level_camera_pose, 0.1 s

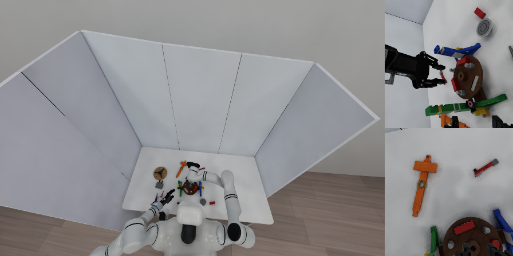R -33 1205 413, -6 99 16, 97 10 -24, 33. L -174 1193 323, 51 53 67, -21 84 -50, 57. Camera 1334, -1 77 63, 100 2 0
R492801353494599516597510476033 L456798331551553567479584450057

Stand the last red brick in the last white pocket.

R496799349494599514592511462032 L457793330554560558481577439057
